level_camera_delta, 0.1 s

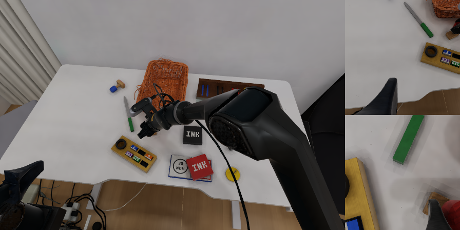R -89 620 364, -36 87 35, 69 0 72, 33. L -307 342 122, 18 66 73, 98 -3 -21, 100. Camera 681, 0 83 56, 100 0 0

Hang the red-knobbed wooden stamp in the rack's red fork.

R500500500500500500498
